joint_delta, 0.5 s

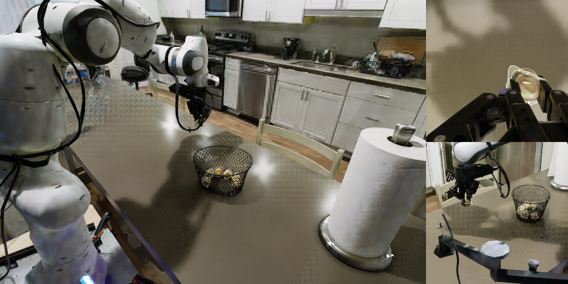R joints 13 12 4 -106 -2 119 20, 595 174 110, 3 -1 -100, 3 100 -1, 23. Camera -2 -529 525, 61 63 -48, 72 -69 3

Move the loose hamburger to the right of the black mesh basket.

R496511500520515478477477
